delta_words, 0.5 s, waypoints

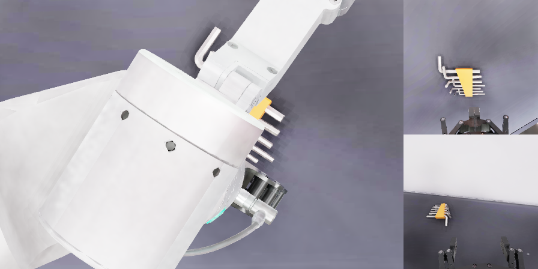R 221 560 157, -14 58 80, 99 1 17, 70. L -26 654 81, 8 99 14, 84 1 -55, 0. Camera 718, -6 99 15, 100 6 0

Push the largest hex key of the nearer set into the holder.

L right 15 down 5 near 4 tipnear 4 cw 1 tipleft 1
